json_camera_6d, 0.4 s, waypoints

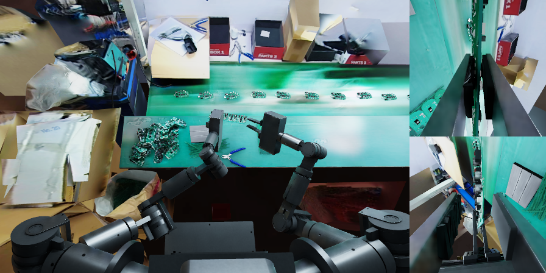R 208 -62 1176, -62 -37 69, -5 90 43, 27. L 79 -86 1215, 25 -49 83, 3 -86 -52, 6. Camera 1266, 0 -42 -91
{"right": {"position": [0.208, -0.062, 1.176], "rotation": [0.786, -0.231, 0.574, -0.053, 0.899, 0.434], "gripper": 0.027}, "left": {"position": [0.079, -0.086, 1.215], "rotation": [-0.969, -0.151, 0.198, 0.028, -0.856, -0.516], "gripper": 0.006}}

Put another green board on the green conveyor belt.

{"right": {"position": [0.194, -0.070, 1.195], "rotation": [0.788, -0.236, 0.568, -0.045, 0.899, 0.436], "gripper": 0.026}, "left": {"position": [0.079, -0.086, 1.215], "rotation": [-0.968, -0.152, 0.198, 0.028, -0.855, -0.517], "gripper": 0.000}}
